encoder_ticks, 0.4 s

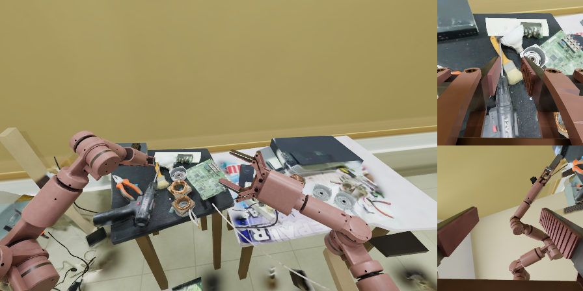R joints -98 102 91 -107 94 52 24, 440 -18 317, 44 89 16, -28 30 -91, 80. L joints -114 -96 114 -105 6 90 -38, 625 262 141, 59 -14 -79, -9 -99 11, 27. Torso joints 98. Base. Camera 55 -2 700, 77 0 -63, 0 -100 0
931,3205,3079,829,3113,2644,2321,80,748,952,3349,856,2116,3073,1617,27,98,0,0,2048

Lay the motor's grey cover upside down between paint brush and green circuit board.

931,3205,3079,829,3113,2644,2321,81,749,996,3319,796,2050,3101,1672,28,98,0,0,2049
